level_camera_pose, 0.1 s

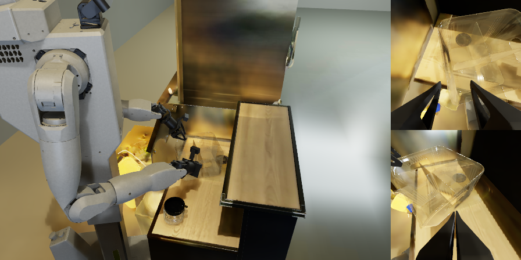R 11 1010 1146, 42 56 72, 86 0 -50, 2. L -65 991 1389, 63 77 1, 1 0 -100, 59. Camera 1135, 0 56 83, 100 0 0
R503752537542556572586500450002 L484748597563577501501500400059

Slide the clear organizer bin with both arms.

R503751541542554573587500450003 L488751595564577501502500400060
